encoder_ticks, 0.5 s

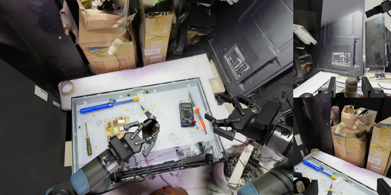R joints -74 -75 -136 8 111 -9, 488 -205 373, 74 57 -35, 61 -79 0, 87. L joints -81 -117 -134 59 21 15, 483 -12 251, 47 -88 -5, -88 -46 -6, 42. Camera 307 44 921, 41 -7 -91, -18 -98 0
1203,1193,504,2134,3312,1951,87,1123,714,521,2722,2283,2215,42

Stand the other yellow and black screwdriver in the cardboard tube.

1203,1193,504,2134,3312,1951,88,1157,783,495,2655,2249,2239,42
